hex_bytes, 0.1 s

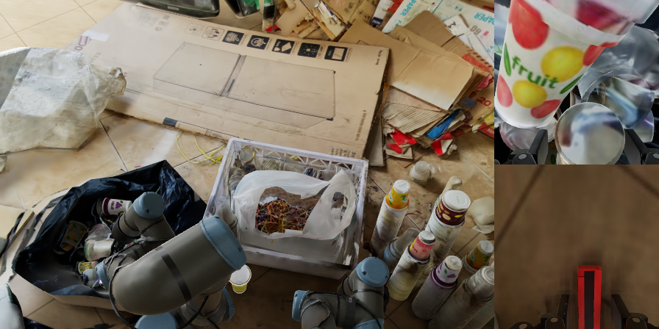R 277 1402 538, -11 99 6, -27 3 -96, 41. L -419 1325 698, -52 86 2, 2 3 -100, 71. Camera 1419, 0 79 61, 100 0 0

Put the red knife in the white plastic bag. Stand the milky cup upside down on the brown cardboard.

7FC8007FF8008008009688008008008008008002EC
